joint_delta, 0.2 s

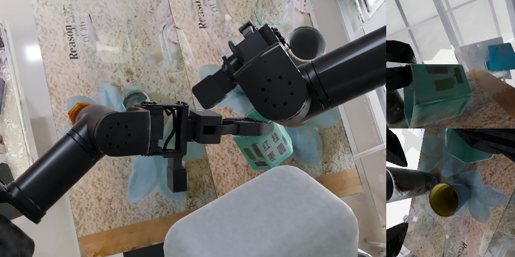R joints -99 -33 119 -129 12 79 76, 422 -187 183, 24 -32 -92, 92 37 11, 92. L joints -43 33 -69 -94 -79 -42 11, 288 -148 149, -18 -93 -32, 43 22 -88, 2. Camera 152 44 1103, 17 -4 -98, -24 -97 0

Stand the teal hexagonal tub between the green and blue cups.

L485588513362456510402498
